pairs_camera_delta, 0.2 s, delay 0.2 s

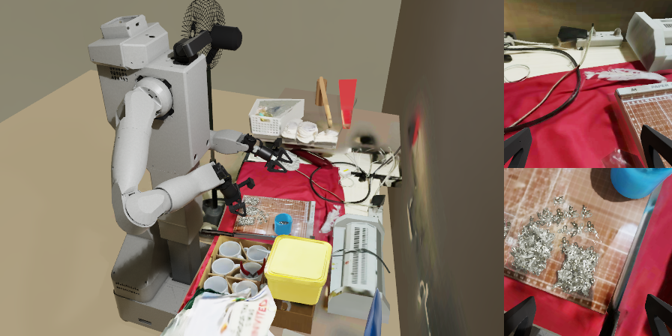R -44 163 1874, 46 68 58, 20 55 -81, 89. L 164 -10 2092, 87 49 -9, -36 50 -79, 89. Camera 1336, 0 -83 -56

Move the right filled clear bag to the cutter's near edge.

done
